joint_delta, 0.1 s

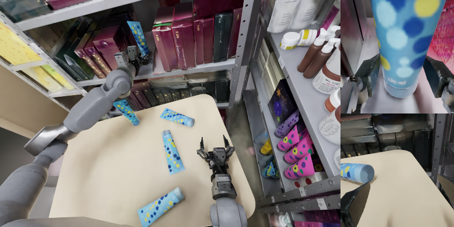R joints -99 76 33 127 12 -12 0, 424 -209 88, 95 14 -26, 15 -99 1, 88. L joints -1 -61 31 -81 -70 21 -42, 809 130 268, 96 -5 -26, -6 -100 -1, 52. Camera 148 -206 728, 51 27 -82, 14 -96 -23

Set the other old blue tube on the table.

L533531484419494508463459
